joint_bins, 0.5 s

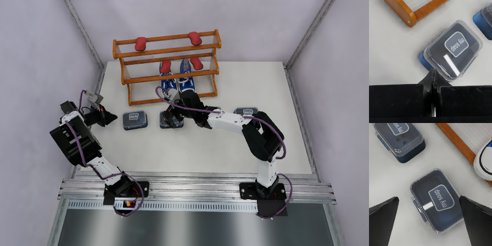R joints 47 112 74 9 -13 -6, 338 119 109, 40 78 -48, 89 -46 -2, 94. L joints 39 100 59 -32 64 52, 336 396 80, 66 -63 -41, -54 -78 33, 0. Camera -163 29 960, 47 2 -88, 2 -100 -1

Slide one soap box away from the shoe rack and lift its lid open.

133 172 179 111 104 116 255 128 128 128 128 128 128 0
